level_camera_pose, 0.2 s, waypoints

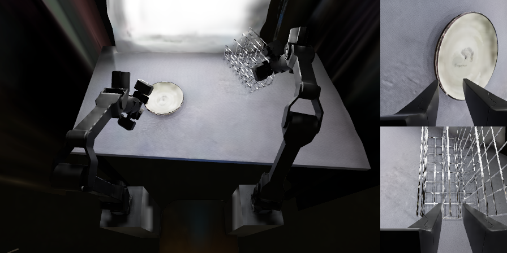R 301 702 662, -21 79 58, 90 -7 43, 21. L -195 745 506, 23 83 51, 48 -55 68, 25. Camera 850, -1 88 48, 100 2 0
R575675415479579558590493543021 L451686376523583551548445568025

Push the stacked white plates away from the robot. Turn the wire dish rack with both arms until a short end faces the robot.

R575675416479578558590493543023 L453691375527584548538445575025
